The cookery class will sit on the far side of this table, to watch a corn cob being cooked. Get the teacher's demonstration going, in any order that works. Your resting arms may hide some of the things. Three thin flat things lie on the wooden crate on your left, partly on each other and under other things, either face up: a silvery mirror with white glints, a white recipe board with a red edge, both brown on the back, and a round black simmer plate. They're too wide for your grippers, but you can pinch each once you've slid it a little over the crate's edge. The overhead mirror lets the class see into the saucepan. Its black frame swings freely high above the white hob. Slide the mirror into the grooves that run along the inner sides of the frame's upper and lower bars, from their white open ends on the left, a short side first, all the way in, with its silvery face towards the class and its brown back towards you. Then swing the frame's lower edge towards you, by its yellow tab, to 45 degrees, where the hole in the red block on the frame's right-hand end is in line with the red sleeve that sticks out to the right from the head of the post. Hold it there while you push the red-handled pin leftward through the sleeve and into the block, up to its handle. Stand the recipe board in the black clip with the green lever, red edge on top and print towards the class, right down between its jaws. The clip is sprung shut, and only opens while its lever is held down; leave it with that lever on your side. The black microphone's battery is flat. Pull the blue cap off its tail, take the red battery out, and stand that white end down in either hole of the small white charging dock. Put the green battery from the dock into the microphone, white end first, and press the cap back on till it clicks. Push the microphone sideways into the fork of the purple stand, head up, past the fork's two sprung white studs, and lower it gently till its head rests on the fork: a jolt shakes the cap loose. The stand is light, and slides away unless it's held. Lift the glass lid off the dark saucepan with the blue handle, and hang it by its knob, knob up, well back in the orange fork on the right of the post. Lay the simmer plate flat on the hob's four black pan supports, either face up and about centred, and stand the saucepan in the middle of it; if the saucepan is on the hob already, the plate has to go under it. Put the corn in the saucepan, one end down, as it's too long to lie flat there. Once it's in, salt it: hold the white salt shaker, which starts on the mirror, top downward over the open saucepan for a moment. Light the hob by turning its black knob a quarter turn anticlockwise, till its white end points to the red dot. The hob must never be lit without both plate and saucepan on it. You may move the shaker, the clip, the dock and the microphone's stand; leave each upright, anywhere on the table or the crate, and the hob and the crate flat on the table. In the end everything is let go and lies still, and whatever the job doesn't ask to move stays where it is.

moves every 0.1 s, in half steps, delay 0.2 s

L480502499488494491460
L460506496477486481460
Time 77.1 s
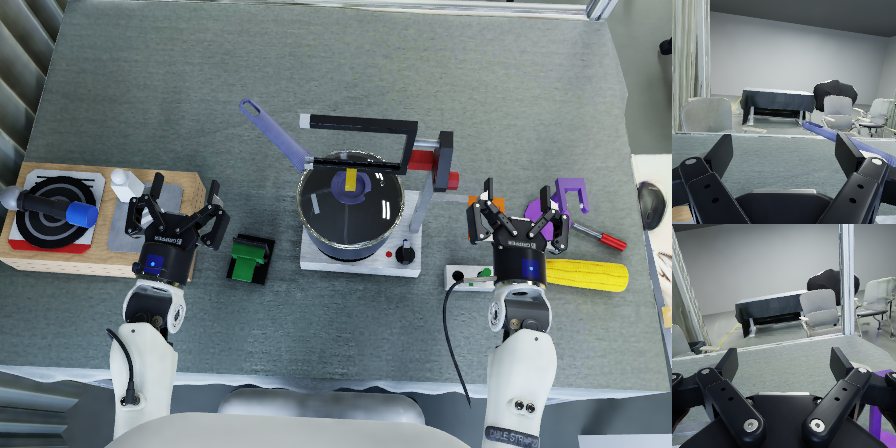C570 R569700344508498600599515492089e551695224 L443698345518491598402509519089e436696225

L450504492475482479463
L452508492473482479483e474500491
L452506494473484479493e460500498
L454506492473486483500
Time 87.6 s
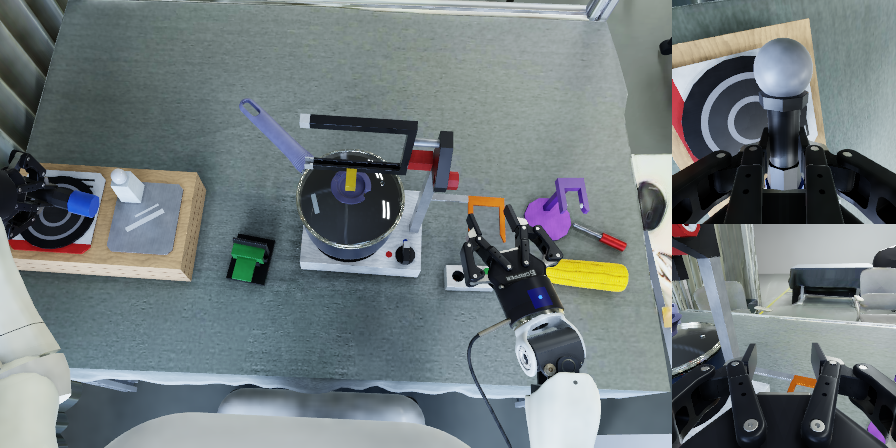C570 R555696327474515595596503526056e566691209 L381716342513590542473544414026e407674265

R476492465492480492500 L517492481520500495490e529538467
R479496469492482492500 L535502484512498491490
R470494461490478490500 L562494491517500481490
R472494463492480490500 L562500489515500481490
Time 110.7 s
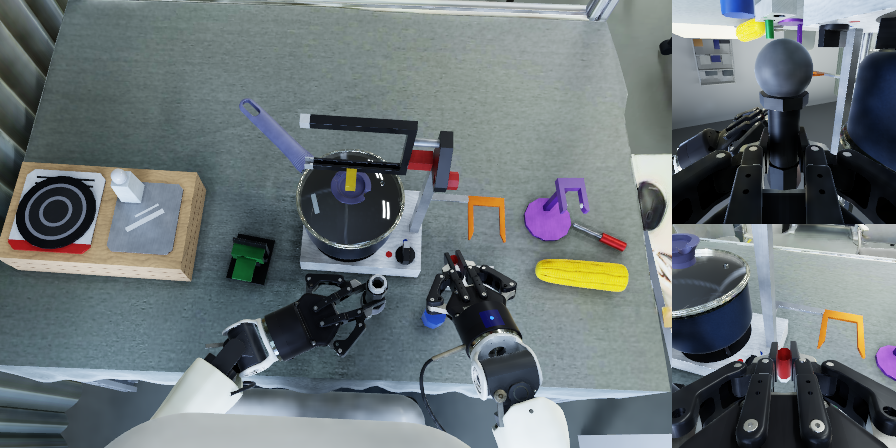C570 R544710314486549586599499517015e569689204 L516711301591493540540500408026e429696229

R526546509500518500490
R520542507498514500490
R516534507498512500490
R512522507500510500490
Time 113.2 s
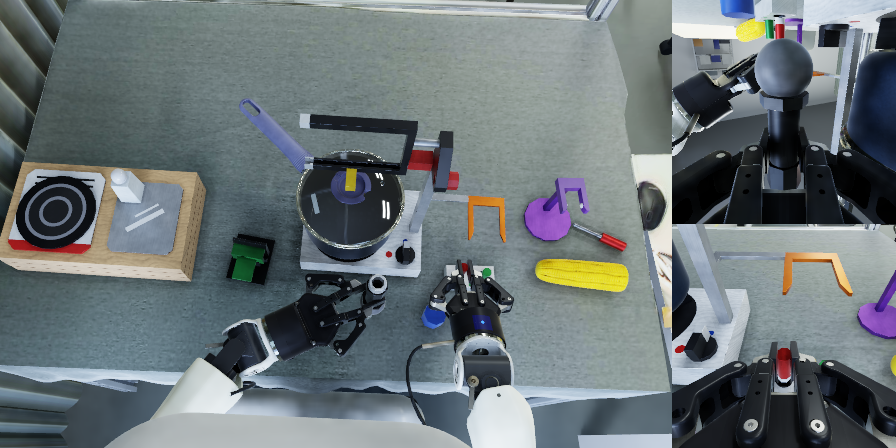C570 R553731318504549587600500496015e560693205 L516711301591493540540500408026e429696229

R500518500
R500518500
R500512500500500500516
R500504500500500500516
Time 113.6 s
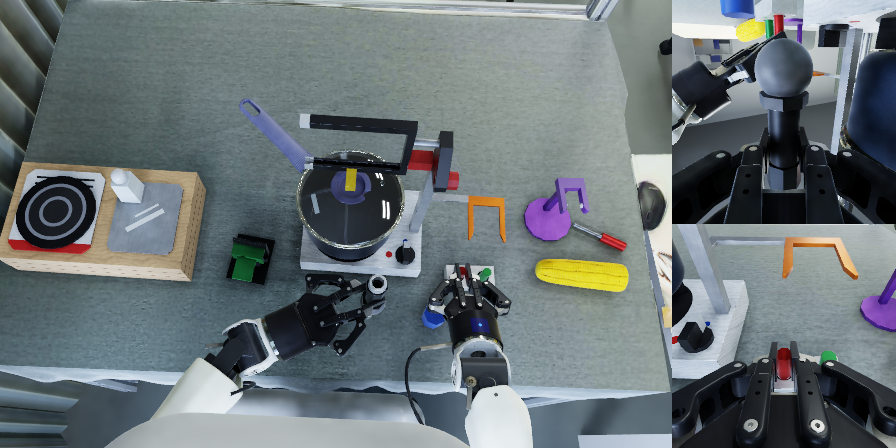C570 R553735317504549587600500496015e559693205 L516711301591493540540500408026e429696229

R500500500500500500513
hold
hold
hold
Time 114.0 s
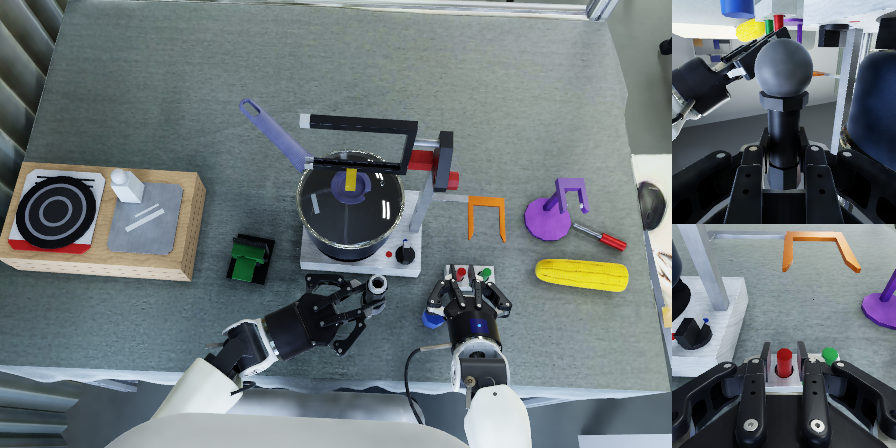C570 R553736317504549587600500496029e559693205 L516711301591493540540500408026e429696229

hold
R500478500
R500458500
R506466498
R512484497
R520496495
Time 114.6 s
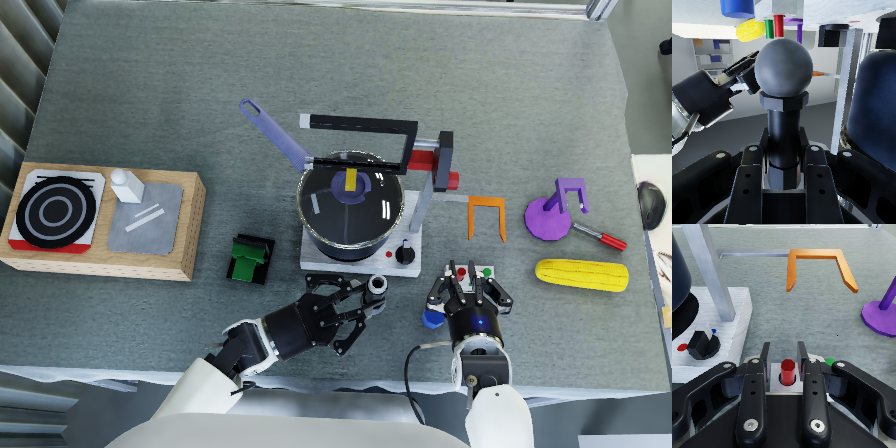C570 R552731318503549587600500497029e560693205 L516711301591493540540500408026e429696229

R526498497
R530502497
R530502497
R528506497
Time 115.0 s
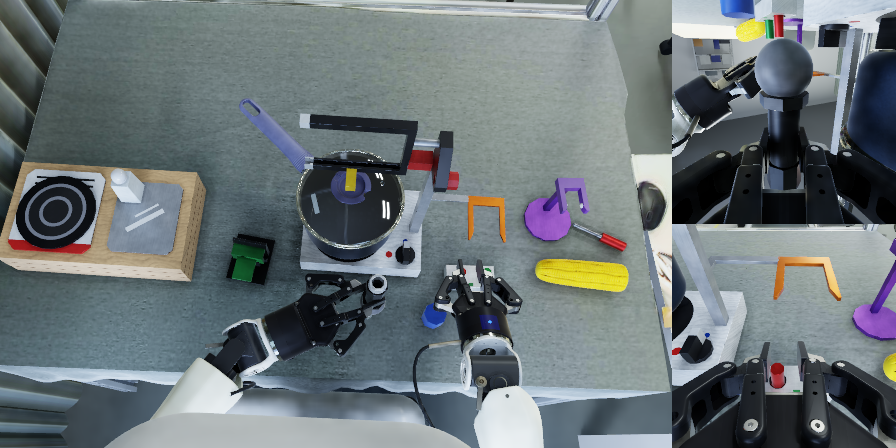C570 R555729317503549587600500496029e562692205 L516711301591493540540500408026e429696229

R524504497
R522504497
R520504497
R518504495
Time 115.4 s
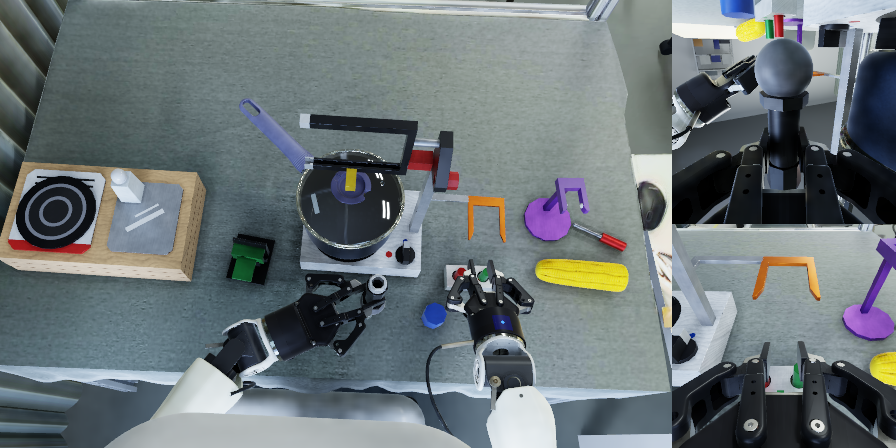C570 R560730317503549587600500496029e564691204 L516711301591493540540500408026e429696229

R518504495
R516504497
R510504498
R504502498
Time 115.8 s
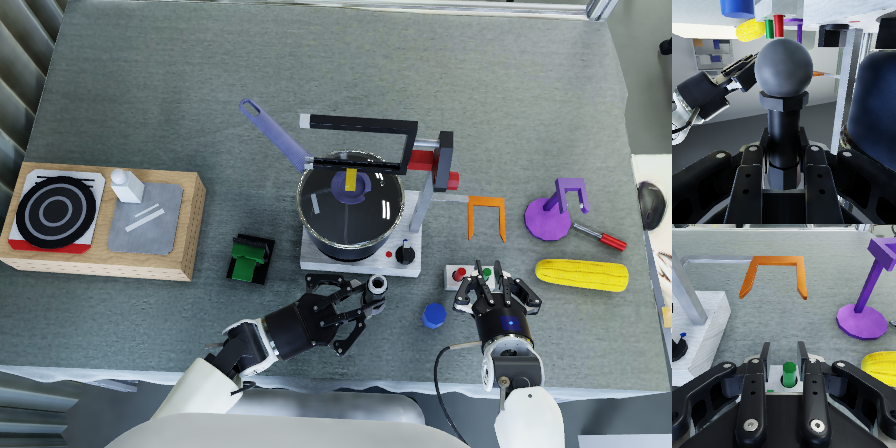C570 R563730317503549587600500496029e566691204 L516711301591493540540500408026e429696229

hold
R504500498
R504500498
hold
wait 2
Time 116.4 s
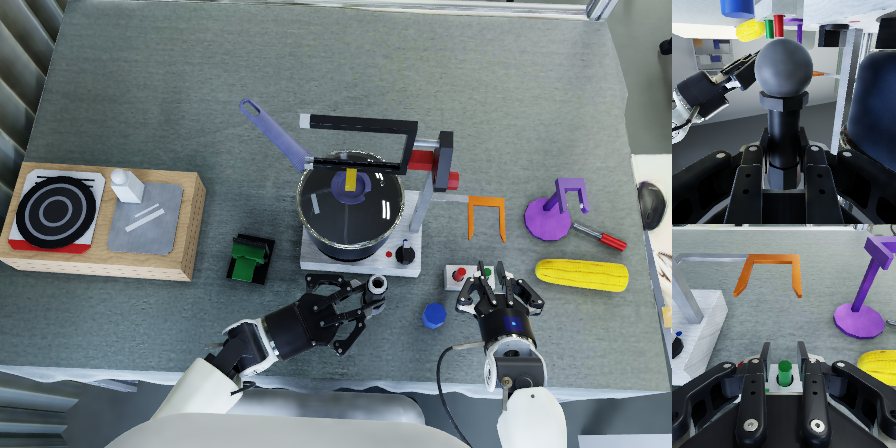C570 R564730317504549587600500496029e566691204 L516711301591493540540500408026e429696229

R500510500
R500518500
R500520500498500500500
R498510502
R498508504
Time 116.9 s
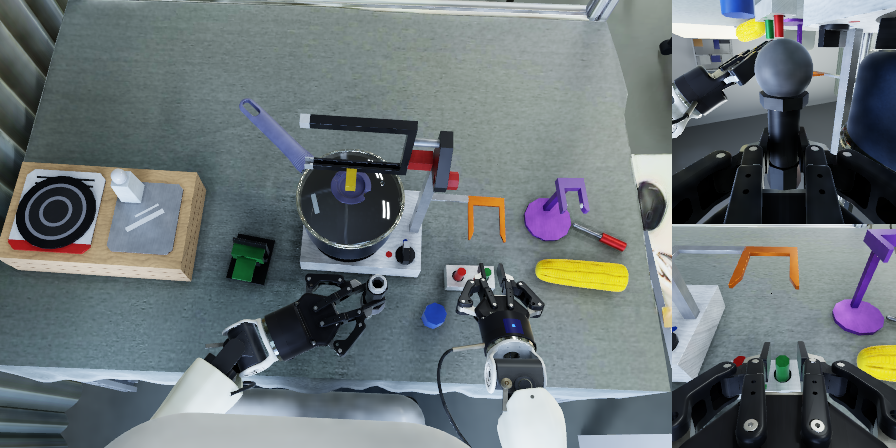C570 R564733316504550587600499496029e566691204 L516711301591493540540500408026e429696229

R496512502
R496514502
R496514502
R498508504
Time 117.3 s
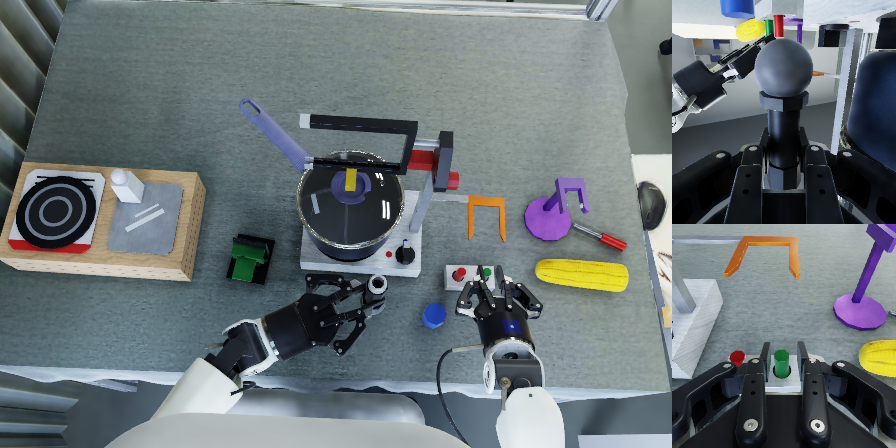C570 R564735316504550587600500496029e566691205 L516711301591493540540500408026e429696229

R498504504500500500493
R498500504500500500493
R496498502500500500487
R496498502500500498487
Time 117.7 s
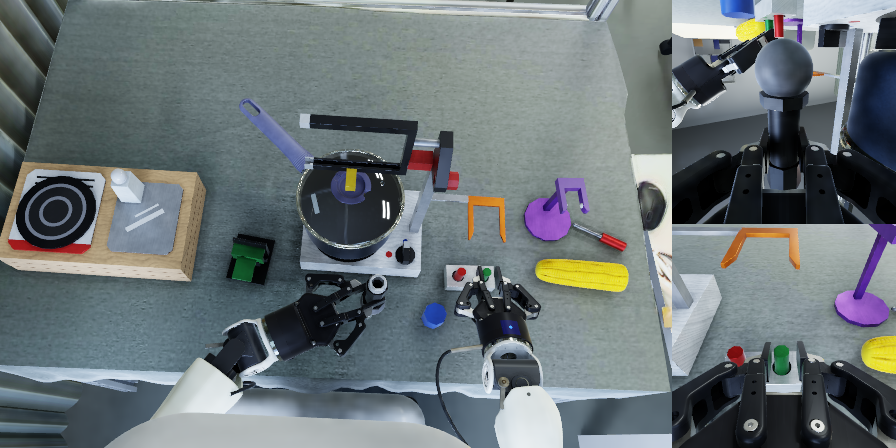C570 R564737317504550587600500496026e565691205 L516711301591493540540500408026e429696229

R498498502500500500488
R498500502500500500491
R500500500500500500494
R500500500500500500495
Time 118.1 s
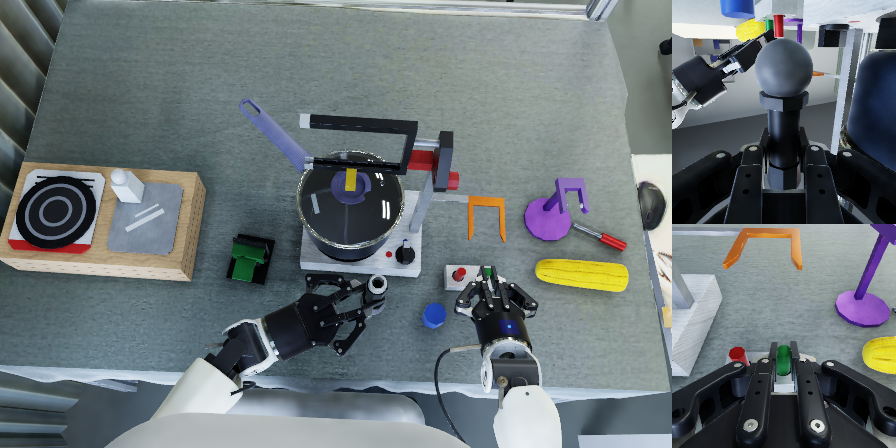C570 R564736317504550586600499496015e565691205 L516711301591493540540500408026e429696229

hold
hold
hold
hold
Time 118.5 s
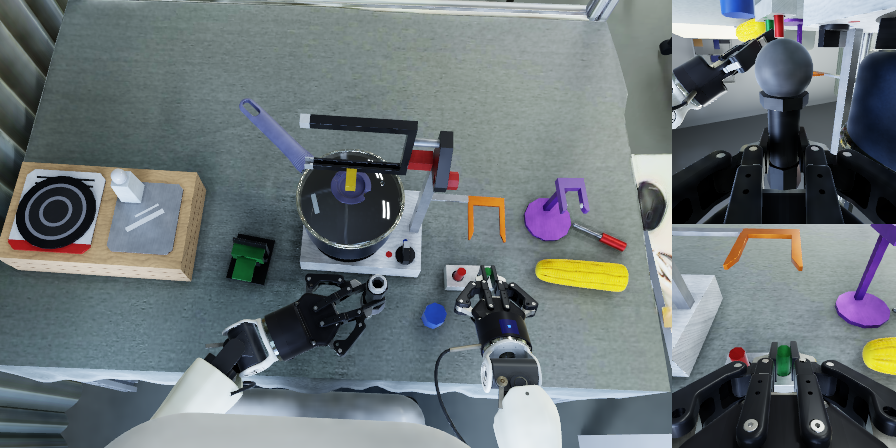C570 R564736317504550587600499496015e565691205 L516711301591493540540500408026e429696229

R500478500
R500456500
R502434500
R502426498
R498438496502498498490
R492456496500494498490
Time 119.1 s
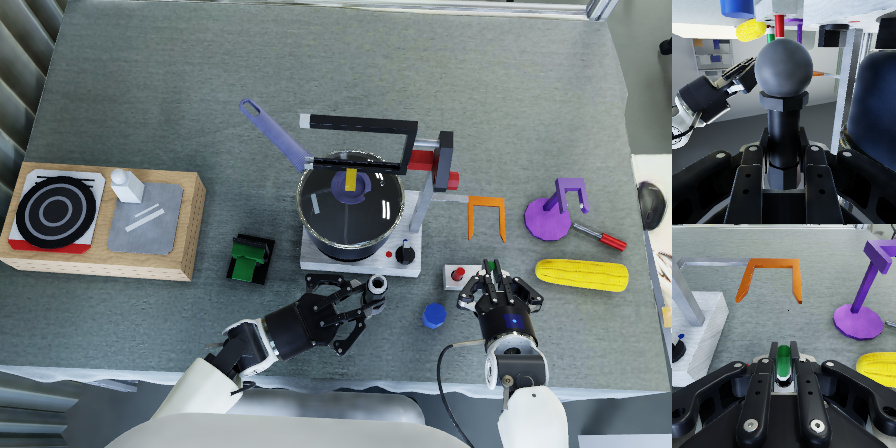C570 R563727317504550586600500496015e567690204 L516711301591493540540500408026e429696229

R471460489500482500490
R451452484502472500490
R441450479500468498490
R433446479500464500490
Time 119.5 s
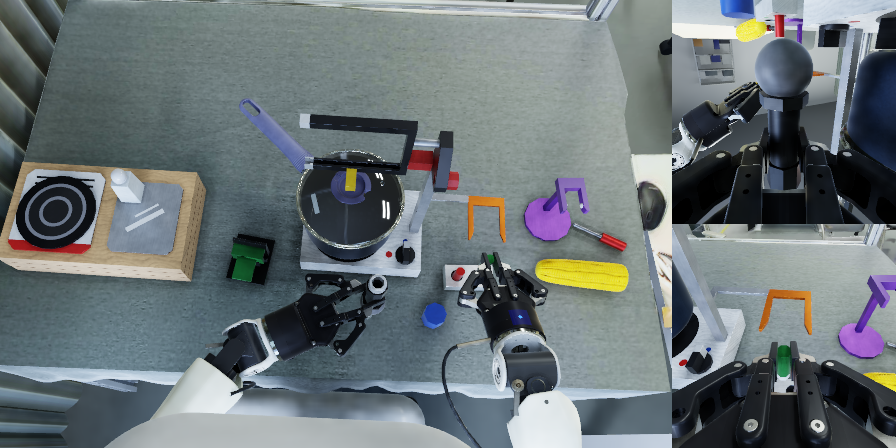C570 R559716316496550587600500505015e570689203 L516711301591493540540500408026e429696229

R431442479500462500490
R431442479500462498490
R431438481502462498490
R431438481502462500490
